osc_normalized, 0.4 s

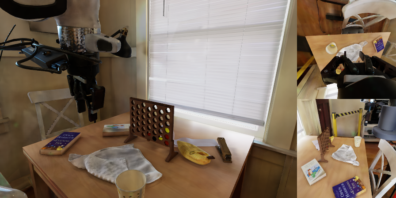R 371 -79 298, 8 18 -98, -5 98 17, 55. Camera 181 -494 446, 70 67 -24, 70 -72 1

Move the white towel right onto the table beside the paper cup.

[0.187, 0.148, -0.191, -0.050, 0.039, -0.220, -0.27]
